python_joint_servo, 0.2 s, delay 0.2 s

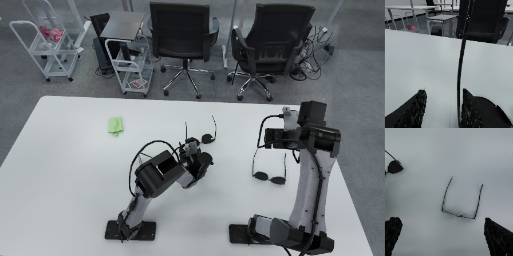R joints -13 77 100 -84 -6 -12, 277 -296 305, 48 -1 -88, -1 -100 0, 94. L joints -49 122 48 48 -70 -24, 385 51 58, 91 38 -17, 38 -92 -1, 41. Camera -96 19 936, 54 0 -84, 3 -100 2
right.servo_j([-0.235, 1.344, 1.739, -1.468, -0.101, -0.203])
right.gripper.move(0.094)
left.servo_j([-0.853, 2.126, 0.837, 0.831, -1.220, -0.425])
left.gripper.move(0.041)

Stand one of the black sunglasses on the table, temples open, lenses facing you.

left.servo_j([-0.854, 2.128, 0.844, 0.880, -1.169, -0.406])
left.gripper.move(0.040)
